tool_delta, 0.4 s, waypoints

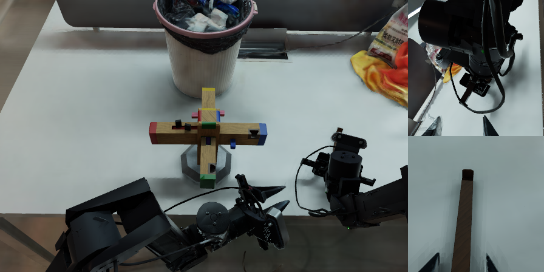R 361 705 436, 32 51 80, 93 0 -37, 35. L 180 624 291, 87 -1 49, 34 71 -61, 31. Camera 716, 2 81 58, 100 -2 0

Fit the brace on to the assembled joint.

R502499501501500499495 L500500500500500500499
